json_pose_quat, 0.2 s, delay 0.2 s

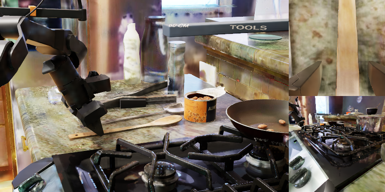R 457 -335 14, 4 -45 -89, -99 -11 2, 44. Camera -527 -148 395, 91 -29 -29, -30 -95 0
{"arm": {"position": [0.457, -0.335, 0.014], "rotation": [0.161, 0.727, -0.646, 0.168], "gripper": 0.044}}

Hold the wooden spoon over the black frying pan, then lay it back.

{"arm": {"rotation": [0.161, 0.727, -0.646, 0.169], "gripper": 0.000}}
